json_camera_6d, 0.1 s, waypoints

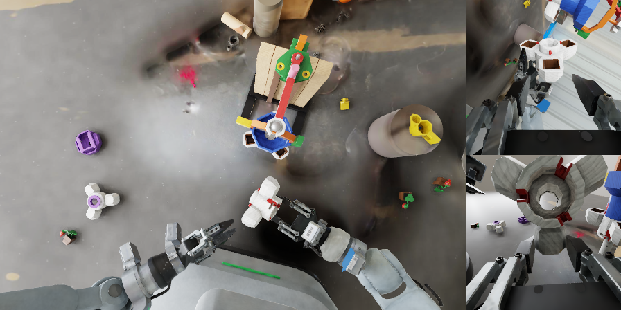R 91 122 695, -83 -50 25, 50 -86 -6, 40. L -5 167 621, 85 -46 24, -8 -57 -82, 56. Camera 967, -5 -7 -100
{"right": {"position": [0.091, 0.122, 0.695], "rotation": [-0.247, -0.079, -0.966, 0.501, -0.864, -0.057], "gripper": 0.040}, "left": {"position": [-0.005, 0.167, 0.621], "rotation": [-0.513, -0.677, 0.528, -0.084, -0.572, -0.816], "gripper": 0.056}}

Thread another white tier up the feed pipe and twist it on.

{"right": {"position": [0.092, 0.122, 0.696], "rotation": [-0.251, -0.073, -0.965, 0.496, -0.866, -0.064], "gripper": 0.000}, "left": {"position": [0.017, 0.155, 0.623], "rotation": [-0.512, -0.681, 0.524, -0.081, -0.569, -0.818], "gripper": 0.056}}
